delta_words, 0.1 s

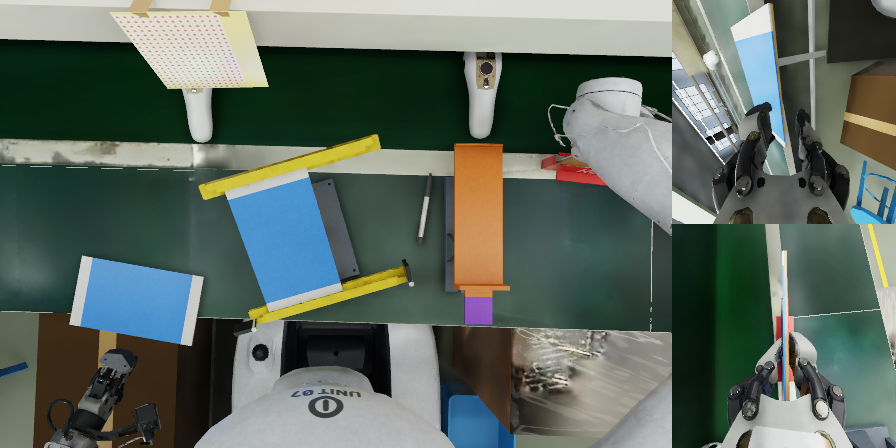R 537 792 129, 76 64 -9, -12 0 -99, 6. L -420 930 -241, 24 65 72, -16 76 -63, 30. Camera 962, -1 100 3, 100 1 0

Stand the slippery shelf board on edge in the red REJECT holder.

R left 3 down 3 away 1 tipaway 0 close 6 L right 0 close 1
